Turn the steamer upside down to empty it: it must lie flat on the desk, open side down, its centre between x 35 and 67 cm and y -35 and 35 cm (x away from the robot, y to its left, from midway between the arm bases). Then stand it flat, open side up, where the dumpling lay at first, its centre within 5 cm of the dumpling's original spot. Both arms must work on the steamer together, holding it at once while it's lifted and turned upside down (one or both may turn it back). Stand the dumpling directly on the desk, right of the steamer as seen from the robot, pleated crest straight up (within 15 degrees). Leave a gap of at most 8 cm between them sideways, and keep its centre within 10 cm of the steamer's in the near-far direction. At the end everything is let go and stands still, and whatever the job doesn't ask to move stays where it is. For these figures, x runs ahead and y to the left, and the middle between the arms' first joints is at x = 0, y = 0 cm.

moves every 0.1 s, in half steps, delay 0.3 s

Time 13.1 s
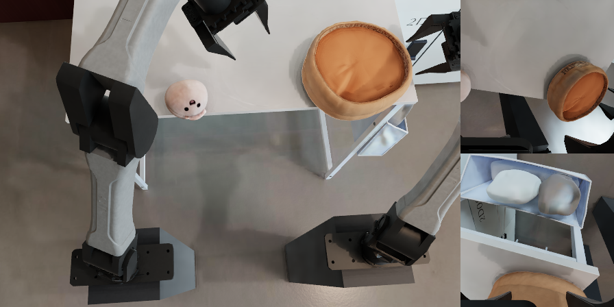C572 R599688367465593512522520405074 L506653351538592511584461538074

L423508472551586567500
L429506480549586568500
L433506487549584568500
L437512492545582569500
L440518492542580571500
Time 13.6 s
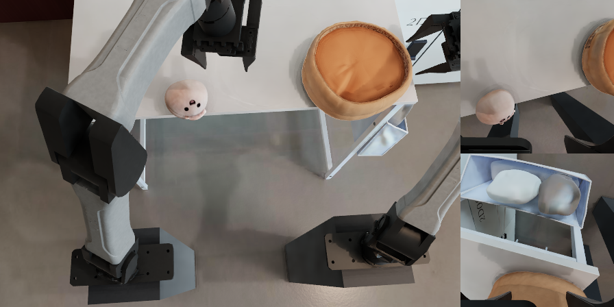C572 R599688367465593512522520405074 L495655341514596523597491479074

L446526497539578571500
L452532498536574570500
L461540501530564562500
L470544502527556554500
L471548501518538539500
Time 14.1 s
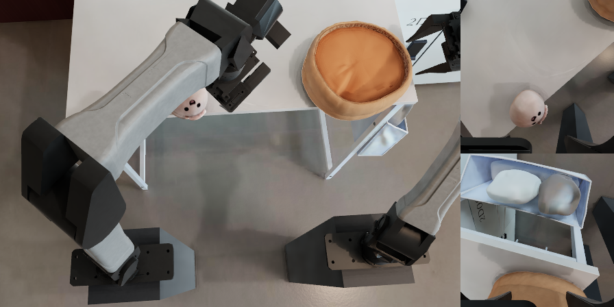C572 R599688367465593512522520405074 L486664334493592539567533434074

L469552498510522527500
L478526504511510515500
L486506508510504507500
L490494507511502505500
L490494503508500504500
